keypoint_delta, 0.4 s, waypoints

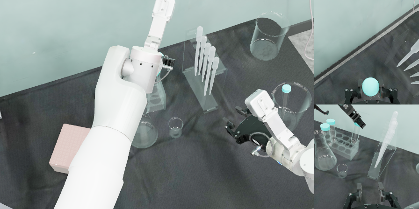R 182 885 504, -50 46 74, 76 -19 62, 34. L 0 877 674, 12 72 68, 96 9 -26, 33. Camera 1048, 0 85 52, 100 0 0

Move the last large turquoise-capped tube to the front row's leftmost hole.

R500500500497501498504499503 L444469487497487507562496494
